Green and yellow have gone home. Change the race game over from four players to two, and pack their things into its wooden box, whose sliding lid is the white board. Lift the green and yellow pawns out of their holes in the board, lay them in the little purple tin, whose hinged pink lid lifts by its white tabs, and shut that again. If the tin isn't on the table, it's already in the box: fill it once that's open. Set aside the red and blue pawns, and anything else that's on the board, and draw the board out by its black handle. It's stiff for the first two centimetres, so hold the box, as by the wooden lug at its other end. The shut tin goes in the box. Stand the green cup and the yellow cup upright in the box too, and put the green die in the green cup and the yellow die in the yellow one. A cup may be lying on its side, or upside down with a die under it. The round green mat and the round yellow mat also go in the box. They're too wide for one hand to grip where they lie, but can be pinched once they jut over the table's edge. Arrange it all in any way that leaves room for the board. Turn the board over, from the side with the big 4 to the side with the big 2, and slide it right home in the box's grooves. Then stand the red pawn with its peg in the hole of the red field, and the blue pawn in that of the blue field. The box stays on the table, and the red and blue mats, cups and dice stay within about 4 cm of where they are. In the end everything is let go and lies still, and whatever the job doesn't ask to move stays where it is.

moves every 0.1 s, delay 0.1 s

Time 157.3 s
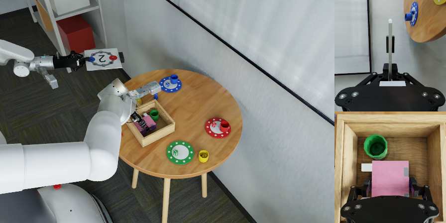C548 R484720429535591523446500584063e463634337 L422690494596509527509400503004e301631456

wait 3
R499489499
R498478497500501500500
R515468491501508497460
R531465485502514495460
R535473483502513496472
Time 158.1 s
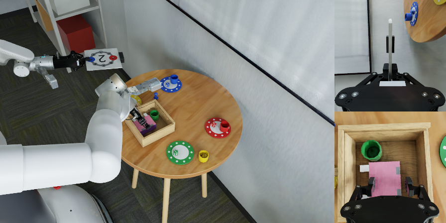C548 R487712426539590520452501588041e465632335 L422690494596509527509400503004e301631456

R533480485502511496491
R531483485502511496500
R531489485501508497500
R533495484501506498500
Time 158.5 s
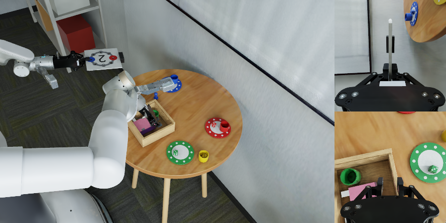C548 R499705419546587515467501594023e468629330 L422690494596509527509400503004e301631456

R535499483501506498500
R535503483501505498500
R533506483501503499500
R533508482500503499500
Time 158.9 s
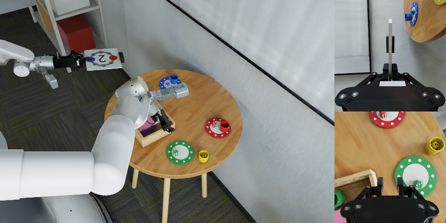C548 R512706413549586514473500596023e469628326 L422690494596509527509400503004e301631456

R533509481499504499500
R532510481500503499500
R532510481500503499500
R530510481499503499500
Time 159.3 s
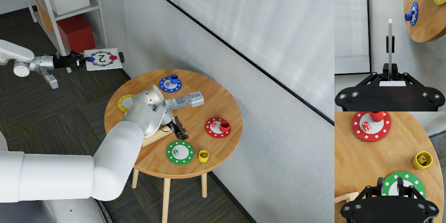C548 R525709407551585513477499597023e470628324 L422690494596509527509400503004e301631456

R526508484
R521507487500502499500
R517506489
R513505491
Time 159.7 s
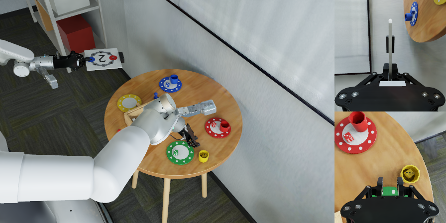C548 R535712401553584512479500598023e470629324 L422690494596509527509400503004e301631456

R507502495
R506502496500501500500
R507502496
R507502495
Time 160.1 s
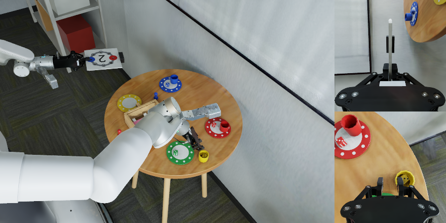C548 R538713399553584511480499598023e470629324 L422690494596509527509400503004e301631456

R506502496500501500500
R506502496
R506503497
R504502498
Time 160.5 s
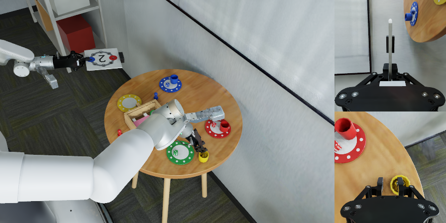C548 R541714397553584511481499598023e470629324 L422690494596509527509400503004e301631456

R502501499
hold
hold
hold
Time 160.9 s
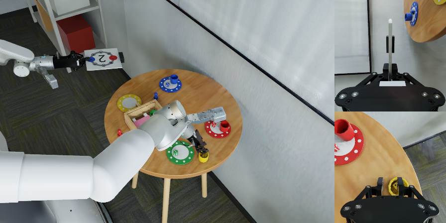C548 R542715397553584511481499598023e470629324 L422690494596509527509400503004e301631456

R499505500
R499508500
R499510500
R500506500
R500506500
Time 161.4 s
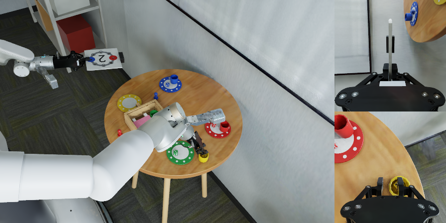C548 R541717397553584511481500598023e469630325 L422690494596509527509400503004e301631456

R501506500
R500508500
R500507499
R500504499499501500477
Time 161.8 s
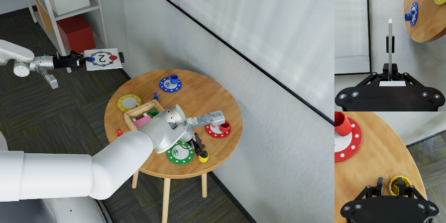C548 R541720397553584511481499598023e468631327 L422690494596509527509400503004e301631456

R500501500499501500477
R500500501500500500489
hold
hold
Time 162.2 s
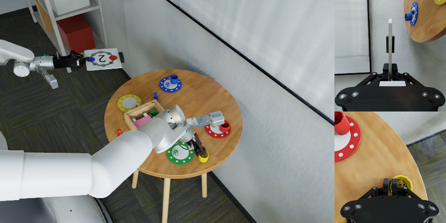C548 R541721397553584510482500598005e468631327 L422690494596509527509400503004e301631456

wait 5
R500489500
R499478500
R488470513501499499496
R475468525501497500496
